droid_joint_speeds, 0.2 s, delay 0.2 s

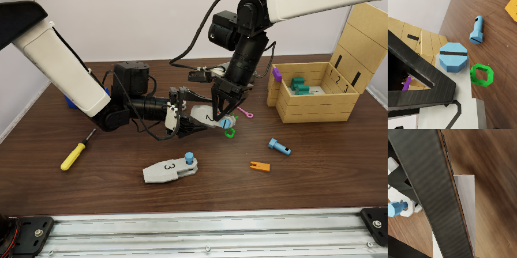R joints 46 119 98 -63 -28 -11, 242 -45 93, -26 38 -89, 78 -45 -43, 23. L joints -45 116 46 53 39 81, 257 -8 86, 7 -97 -23, -37 19 -91, 63. Camera -215 10 454, 75 1 -66, -1 -100 -3

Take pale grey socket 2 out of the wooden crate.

[0.00, 0.01, 0.01, 0.00, 0.00, 0.01, 1.00, 0.01, 0.00, 0.00, 0.00, 0.01, -0.01, 0.94]
